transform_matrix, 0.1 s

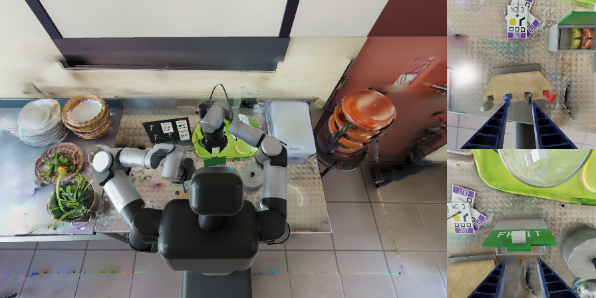R 412 -16 192, 1 2 -100, 18 -98 -2, 39. L 248 116 239, 20 -1 -98, 20 -98 5, 31. Camera -162 -31 1309, 47 -2 -88, -1 -100 2
right matrix: 0.983 0.185 0.011 0.412 0.185 -0.983 0.025 -0.016 0.015 -0.022 -1.000 0.192; gripper: 0.039
left matrix: 0.960 0.201 0.197 0.248 0.207 -0.978 -0.014 0.116 0.190 0.054 -0.980 0.239; gripper: 0.031

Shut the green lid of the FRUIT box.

right matrix: 0.983 0.185 0.003 0.411 0.185 -0.983 0.017 -0.013 0.006 -0.017 -1.000 0.185; gripper: 0.040
left matrix: 0.963 0.238 0.128 0.229 0.239 -0.971 0.007 0.122 0.126 0.024 -0.992 0.237; gripper: 0.024
